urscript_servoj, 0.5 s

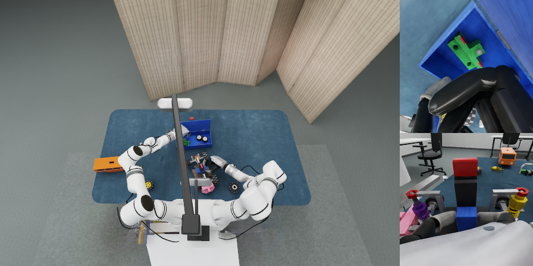R joints 38 -98 -4 -73 -93 57 35, 294 -40 83, -33 89 -32, 94 35 0, 29, tips -2 93 126, -16 119 151, -14 79 81, -30 80 71, -46 83 61. L joints -69 -91 -2 -52 95 25 -17, 507 98 82, -20 -23 -95, 77 -64 -1, 49, tips 2 84 131, 20 129 150, 18 80 81, 34 81 71, 54 79 71. Camera -100 -13 1288, 48 0 -88, -2 -100 -1
servoj([0.6624, -1.7123, -0.0622, -1.2710, -1.6206, 0.9892, 0.6060]) # right
rq_move(179) # right
set_thumb([-0.002, 0.093, 0.126]) # right
set_index([-0.016, 0.119, 0.151]) # right
set_middle([-0.014, 0.079, 0.081]) # right
set_ring([-0.030, 0.080, 0.071]) # right
set_little([-0.046, 0.083, 0.061]) # right
servoj([-1.1977, -1.5925, -0.0399, -0.9039, 1.6552, 0.4358, -0.3043]) # left
rq_move(125) # left
set_thumb([0.002, 0.084, 0.131]) # left
set_index([0.020, 0.129, 0.150]) # left
set_middle([0.018, 0.080, 0.081]) # left
set_ring([0.034, 0.081, 0.071]) # left
set_little([0.054, 0.079, 0.071]) # left

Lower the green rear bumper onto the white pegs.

servoj([0.6635, -1.7097, -0.0643, -1.2725, -1.6197, 0.9828, 0.6034]) # right
rq_move(255) # right
servoj([-1.1965, -1.8120, 0.0911, -0.5584, 1.7936, 0.5439, -0.5219]) # left
rq_move(111) # left
set_thumb([0.001, 0.085, 0.131]) # left
set_index([0.020, 0.128, 0.150]) # left
set_ring([0.033, 0.081, 0.071]) # left
